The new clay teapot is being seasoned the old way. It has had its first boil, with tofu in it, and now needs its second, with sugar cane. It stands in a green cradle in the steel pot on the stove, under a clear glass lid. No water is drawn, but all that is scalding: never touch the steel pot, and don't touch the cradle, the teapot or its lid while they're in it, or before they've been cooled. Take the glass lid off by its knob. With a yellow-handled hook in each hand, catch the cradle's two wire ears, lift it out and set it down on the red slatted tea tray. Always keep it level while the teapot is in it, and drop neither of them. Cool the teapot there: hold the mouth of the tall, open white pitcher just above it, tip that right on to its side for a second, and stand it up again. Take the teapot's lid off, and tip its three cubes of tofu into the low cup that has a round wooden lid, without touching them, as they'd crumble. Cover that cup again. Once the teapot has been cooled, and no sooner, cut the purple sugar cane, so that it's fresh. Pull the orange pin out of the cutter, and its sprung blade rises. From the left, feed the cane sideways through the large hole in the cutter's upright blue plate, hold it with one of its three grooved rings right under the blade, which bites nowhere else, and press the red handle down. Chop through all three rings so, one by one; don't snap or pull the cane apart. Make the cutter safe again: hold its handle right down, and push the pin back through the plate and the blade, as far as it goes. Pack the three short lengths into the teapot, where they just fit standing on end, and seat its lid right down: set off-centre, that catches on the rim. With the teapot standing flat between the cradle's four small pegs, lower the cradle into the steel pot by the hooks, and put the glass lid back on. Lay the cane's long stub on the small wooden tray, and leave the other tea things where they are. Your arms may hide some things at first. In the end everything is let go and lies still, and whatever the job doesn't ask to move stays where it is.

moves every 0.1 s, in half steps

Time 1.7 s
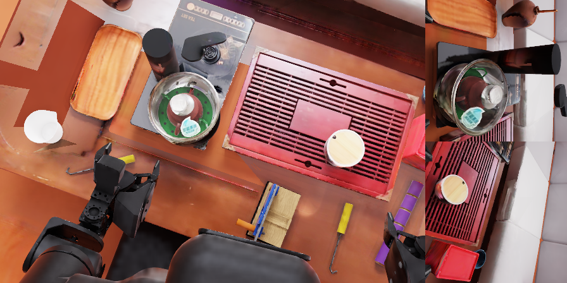C581 R599740256498559581600500502105e563708138 L460772289527558577594502465105e419710170

L506500507e498508509
L520500526497500495500e489528533
L543498548492504492500e478550566
L559492565490508492500e472564596
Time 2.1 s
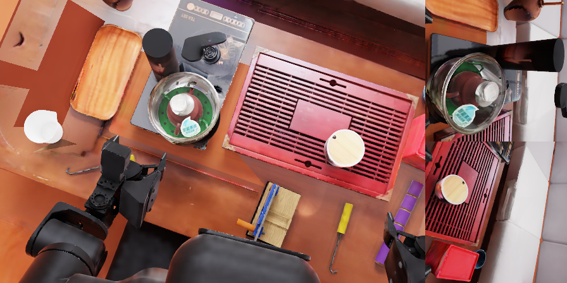C581 R599740256498559581600500502105e563708138 L466773294530561573593497464105e416716179

L571482568491514496500e469564620
L569476562490520502500e468554632
L558474550492524508500e472538633
L540470540495524513500e476522620
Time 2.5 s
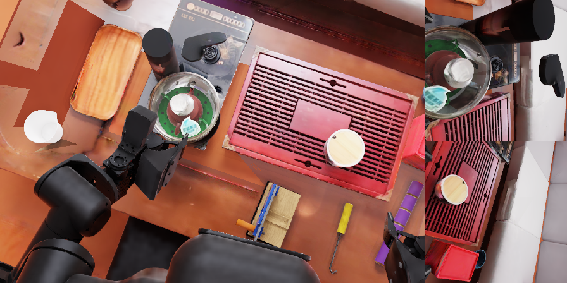C581 R599740256498559581600500502105e563708138 L477770304538567564588495453105e410726201

L523474528497518515500e483510596
L510480518498512511500e489504560
L506492507499506504500e495500526
L501498504
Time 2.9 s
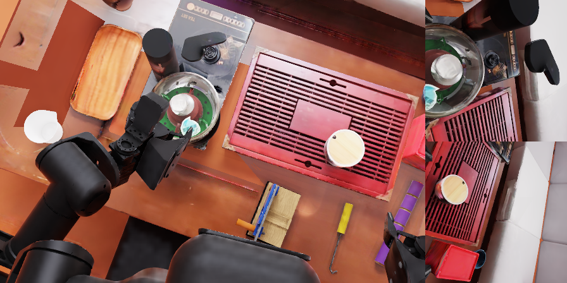C581 R599740256498559581600500502105e563708138 L480767307538571559584500446105e408727215

hold
hold
hold
L511516520e507506515
L530548553e525518546
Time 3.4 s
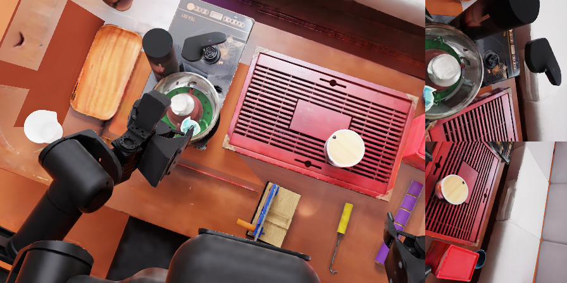C581 R599740256498559581600500502105e563708138 L482769311538571559584500445105e409728217

L538556559e530518553
L523534528e517510529
L508508507
hold
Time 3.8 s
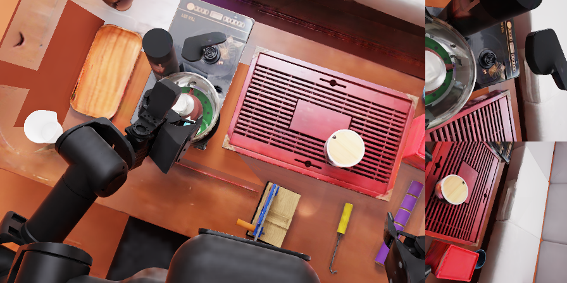C581 R599740256498559581600500502105e563708138 L485775316538571559584500445105e412730223

hold
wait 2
L502500500500500500460
L500500500500500500460
L500500500500500500460
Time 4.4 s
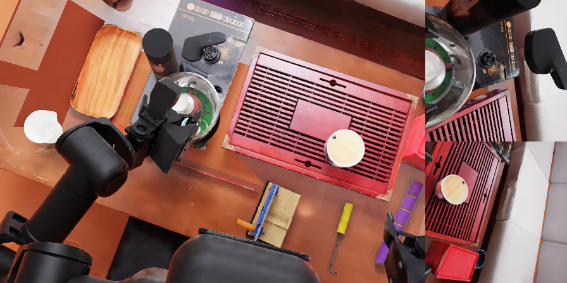C581 R599740256498559581600500502105e563708138 L486775316538571559584500445079e412730223

L500500500500500500460
L500500500500500500460
L500500500500500500460
L498500500500500500460
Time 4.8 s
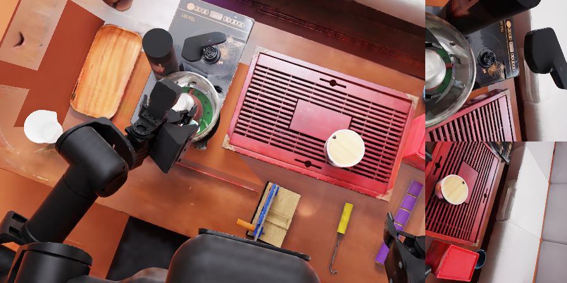C581 R599740256498559581600500502105e563708138 L486775316539571559584500445051e412730223

L498500500500500500460
L500500500500500500460
L500484500
L500466498
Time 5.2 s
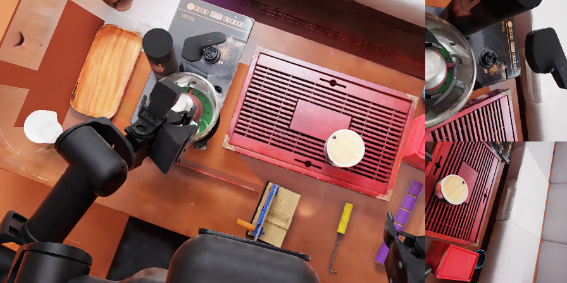C581 R599740256498559581600500502105e563708138 L485774315538572558584500445051e412730223

L491460498
L483464498
L456480487
L439488477
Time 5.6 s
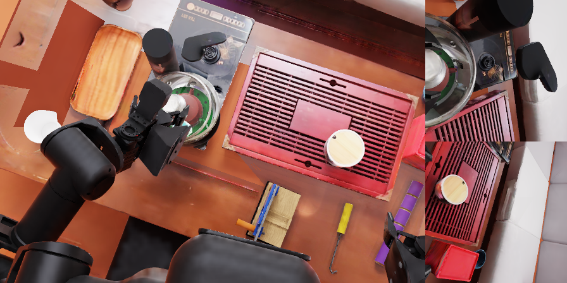C581 R599740256498559581600500502105e563708138 L479768313539571559584500445051e409728220

L447494481
L449496481
L440496479
L429498477
